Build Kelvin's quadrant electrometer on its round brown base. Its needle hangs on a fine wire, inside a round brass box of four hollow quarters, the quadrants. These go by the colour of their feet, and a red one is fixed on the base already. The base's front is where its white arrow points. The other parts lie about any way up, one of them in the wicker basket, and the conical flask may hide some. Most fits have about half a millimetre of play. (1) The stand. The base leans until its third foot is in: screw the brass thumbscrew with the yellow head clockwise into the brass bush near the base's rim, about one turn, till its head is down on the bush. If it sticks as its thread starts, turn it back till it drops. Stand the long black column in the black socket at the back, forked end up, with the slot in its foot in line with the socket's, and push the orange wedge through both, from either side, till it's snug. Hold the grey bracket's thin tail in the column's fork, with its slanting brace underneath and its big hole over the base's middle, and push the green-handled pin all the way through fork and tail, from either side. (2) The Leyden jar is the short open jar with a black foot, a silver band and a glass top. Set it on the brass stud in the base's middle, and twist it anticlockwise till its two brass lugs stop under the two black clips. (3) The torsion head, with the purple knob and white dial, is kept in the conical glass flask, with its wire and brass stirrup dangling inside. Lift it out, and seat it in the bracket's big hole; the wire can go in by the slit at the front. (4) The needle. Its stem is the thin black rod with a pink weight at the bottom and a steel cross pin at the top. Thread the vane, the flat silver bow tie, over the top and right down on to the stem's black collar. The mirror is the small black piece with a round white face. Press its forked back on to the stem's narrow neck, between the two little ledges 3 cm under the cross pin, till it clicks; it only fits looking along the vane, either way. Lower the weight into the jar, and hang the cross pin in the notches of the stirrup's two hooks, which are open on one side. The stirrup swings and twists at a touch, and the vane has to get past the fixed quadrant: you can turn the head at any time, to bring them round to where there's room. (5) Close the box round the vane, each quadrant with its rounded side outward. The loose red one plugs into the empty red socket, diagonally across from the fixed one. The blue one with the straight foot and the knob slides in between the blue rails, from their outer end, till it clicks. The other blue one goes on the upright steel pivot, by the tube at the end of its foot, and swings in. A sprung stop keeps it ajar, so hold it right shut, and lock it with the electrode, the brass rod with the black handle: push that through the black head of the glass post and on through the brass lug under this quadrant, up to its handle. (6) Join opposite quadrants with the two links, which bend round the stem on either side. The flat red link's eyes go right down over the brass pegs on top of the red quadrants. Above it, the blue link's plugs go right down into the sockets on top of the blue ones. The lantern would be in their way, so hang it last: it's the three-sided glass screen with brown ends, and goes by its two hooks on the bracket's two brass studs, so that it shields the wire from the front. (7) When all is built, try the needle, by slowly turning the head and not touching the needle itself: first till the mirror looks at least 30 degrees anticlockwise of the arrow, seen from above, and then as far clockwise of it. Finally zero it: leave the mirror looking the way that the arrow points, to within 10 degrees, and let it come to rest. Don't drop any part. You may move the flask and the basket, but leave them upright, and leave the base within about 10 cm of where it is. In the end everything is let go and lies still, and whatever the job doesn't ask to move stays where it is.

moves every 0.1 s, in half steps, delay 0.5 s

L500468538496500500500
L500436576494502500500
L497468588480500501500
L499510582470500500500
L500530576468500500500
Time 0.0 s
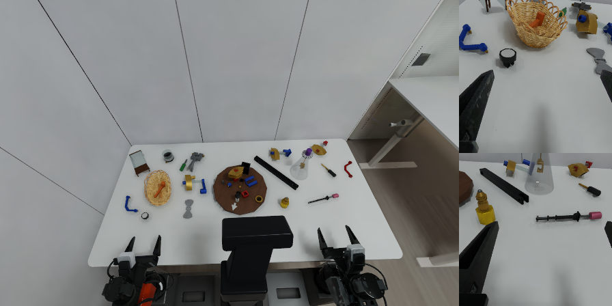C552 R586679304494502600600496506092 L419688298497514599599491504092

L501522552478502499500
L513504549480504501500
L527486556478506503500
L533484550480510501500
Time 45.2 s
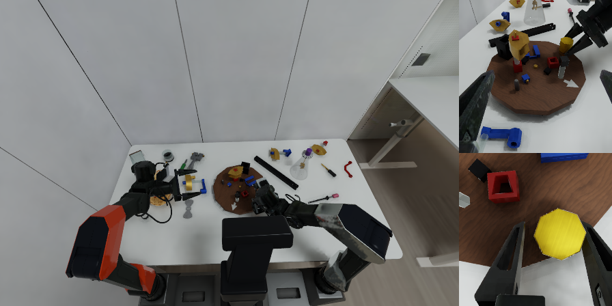C552 R524696342470571564591500542045 L467662340594518528528499404091

R502492500502476500500
R504492502502494500500
R498492498502496502460
R494492494502496500460
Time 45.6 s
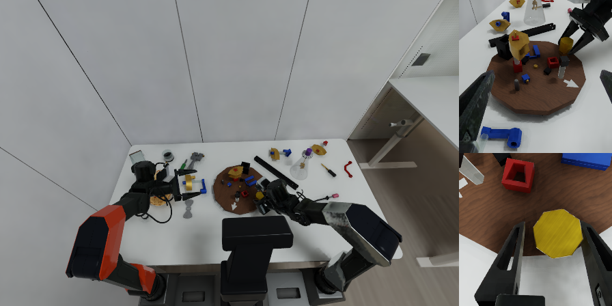C552 R523696341453571553575501566045 L467662340594518528528499404091

R498492498504498498468
R498494498504498498468
R498494498504498500468
R498494498502514500490
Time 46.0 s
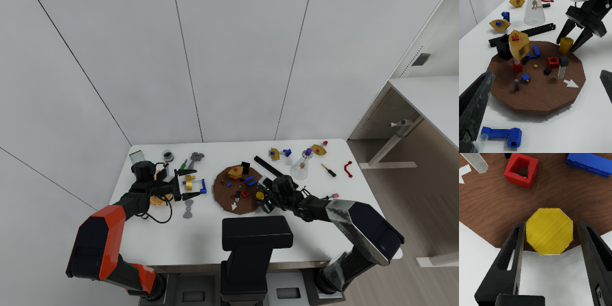C552 R524696341447571546567501575039 L467662340594518528528499404091

R500496500502530500490
R500496498502536502490
R500496498502536502490
R498496498500538500490
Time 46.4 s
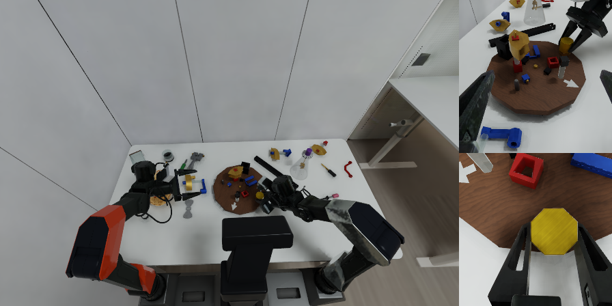C552 R524696341446571546566501575033 L467662340594518528528499404091

R498496498500538500490
R498496498502536500490
R498496498502536500490
R498496498500536500490
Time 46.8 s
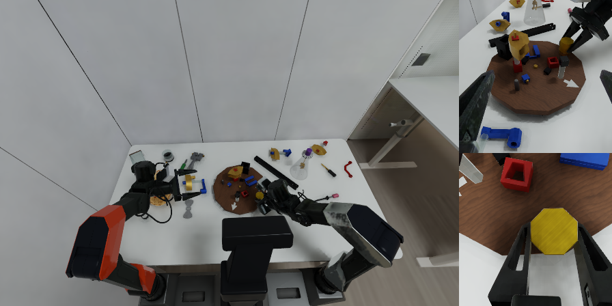C552 R524696341455571554577501564033 L467662340594518528528499404091

R498496498500536500490
R498496498500538500490
R498498498500540502490
R498498500502540502490
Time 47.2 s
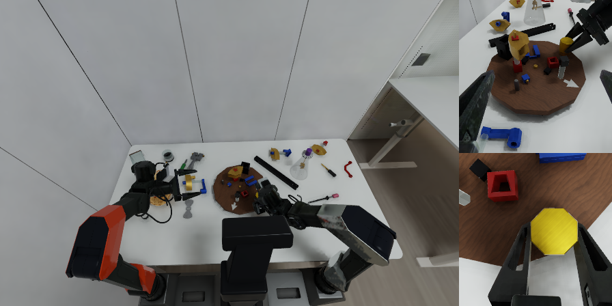C552 R524696342473570566593501537033 L467662340594518528528499404091

R500498502502540500490
R500498502502540500490
R500498504502540500490
R500500506502542500490
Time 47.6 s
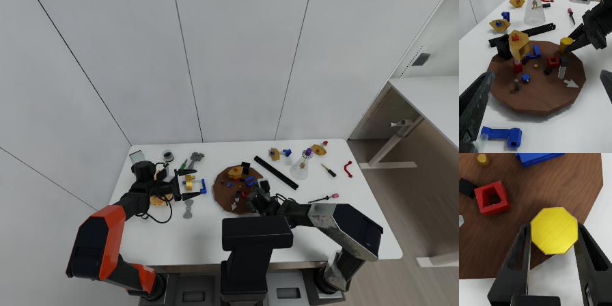C552 R525696341488571569599500517034 L467662340594518528528499404091

R500500506502542500490
R500500508502542498490
R502502508502540498490
R502502508504524498490
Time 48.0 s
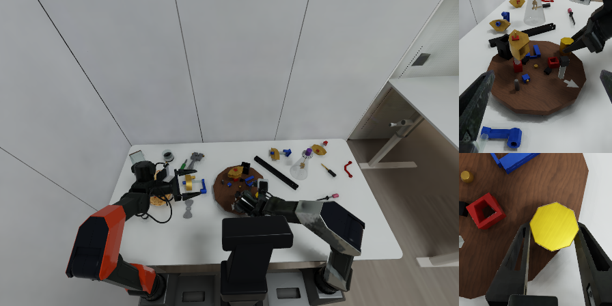C552 R525695341509571569599500487036 L467662340594518528528499404091

R502502508504510498490
R502502508
R502500508
R502500508
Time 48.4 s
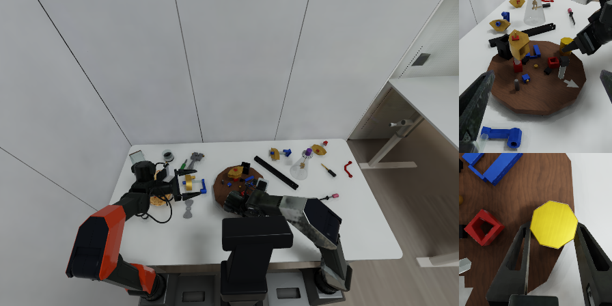C552 R526695340525572565593501464035 L467662340594518528528499404091

R502500508
R502500506
R502500506
R502500508
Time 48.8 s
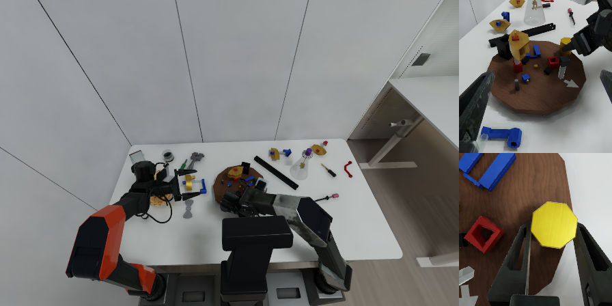C552 R526695340531572562589500455034 L467662340594518528528499404091

R502500506
R502500506
R502500506
R502500506
R502500506502502500514
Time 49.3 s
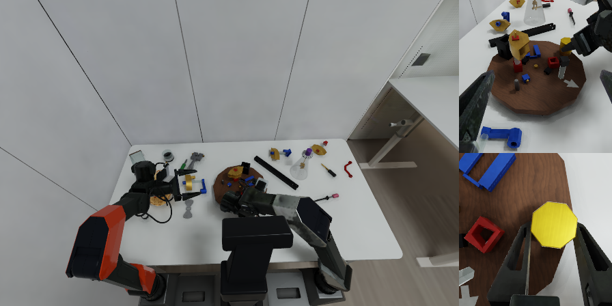C552 R526695340532571562589500455034 L467662340594518528528499404091

R502500506502502500514
R498496500502504500512
R491498483
R487490475
R482484469494498500500
R476474463494496500500
R474470458494496500500
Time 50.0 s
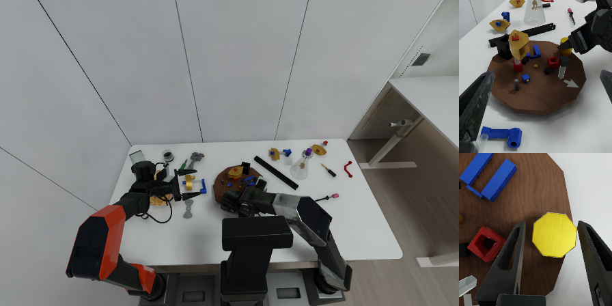C552 R527694342533569564588501453046 L467662340594518528528499404091

R480486467494496500500
R485500479496496500500
R493508488
R495506490
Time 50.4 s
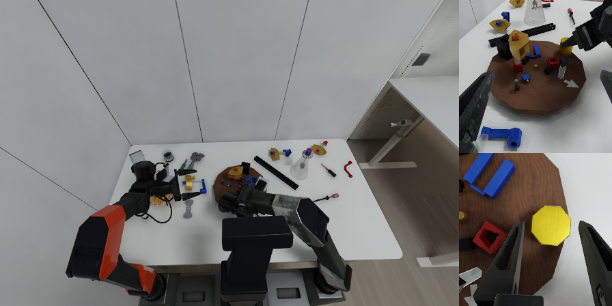C552 R526690340535569563587501451047 L467662340594518528528499404091

R495506490
R497504490
R496504492
R498502494
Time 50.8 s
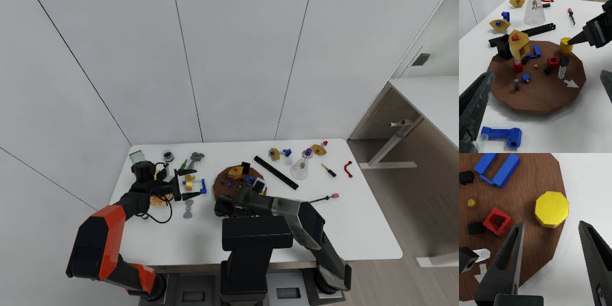C552 R523687336534569563588501452047 L467662340594518528528499404091

R500502496
hold
hold
hold
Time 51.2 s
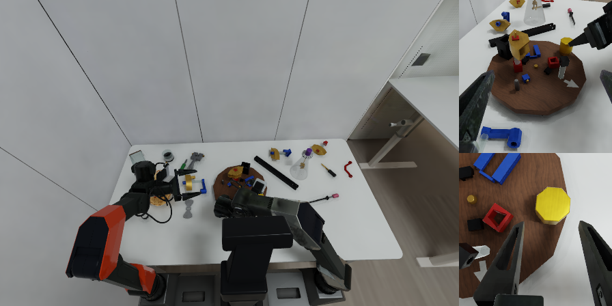C552 R523687335534570563588501452047 L467662340594518528528499404091

hold
R513480521494486500500
R526460542488472499500
R539436558488472505500
R543424562489474509500
R543428562491474510500
R543432562494474508500
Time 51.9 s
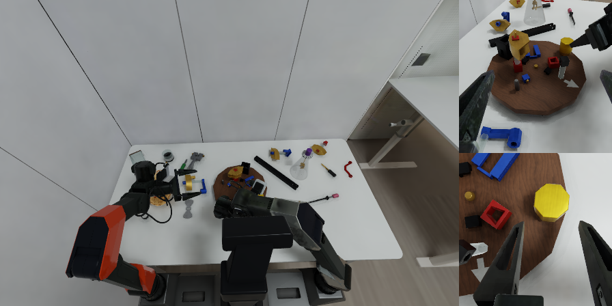C552 R522688335533571562589498455047 L467662340594518528528499404091

R545446561492472506500
R543460560492472506500
R543480558490474503500
R539492554490474501500
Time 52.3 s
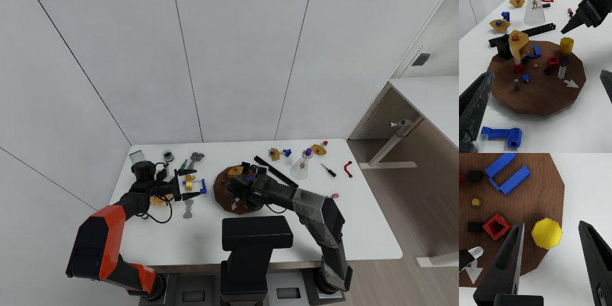C552 R527680344519578559597493478047 L467662340594518528528499404091

R537508552490474497500
R535518550488474497500
R533534548486474495496
R535542548486472495500
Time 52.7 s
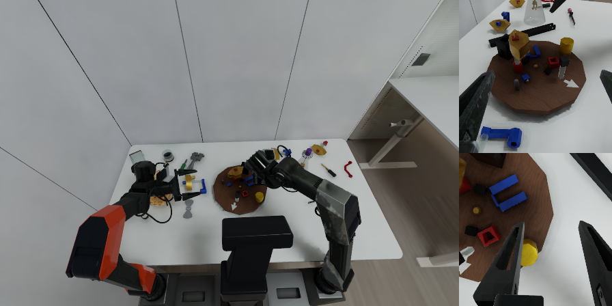C552 R532673354503584554600494504047 L467662340594518528528499404091

R533552546484472495495
R535556546484472495500
R533560546484472493500
R534562544484474493500
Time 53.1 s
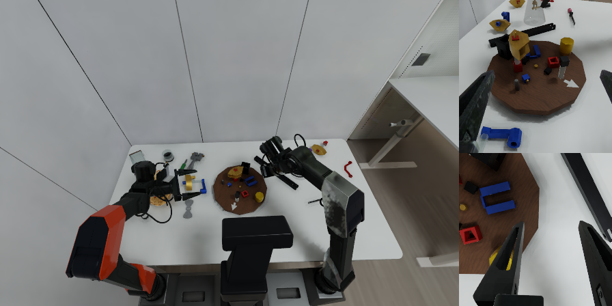C552 R537674362492588546596495527046 L467662340594518528528499404091

R524544531490486495500
R523542527490488495500
R519538525490480497500
R518534529490482497500
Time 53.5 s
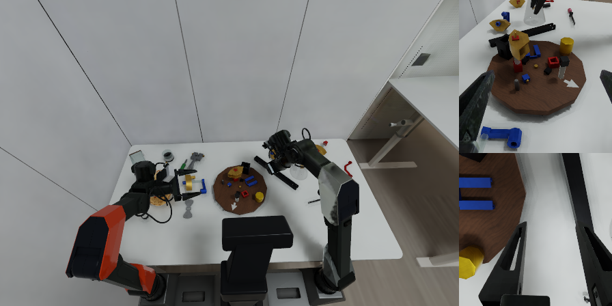C552 R541682369484592535587496549042 L467662340594518528528499404091

R517532523492490496500
R511532519494494498500
R509528513496494498500
R509522511496494498500
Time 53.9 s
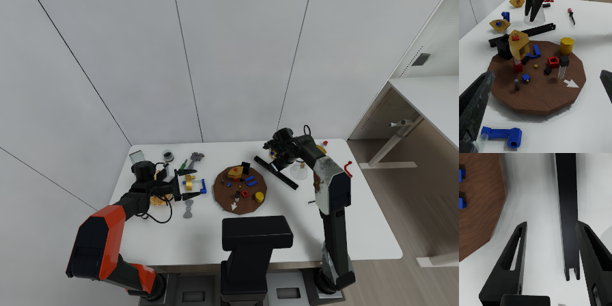C552 R544689374482595526579497562041 L467662340594518528528499404091

R507520510
R507518512498496500500
R507518510498494500500
R507516510
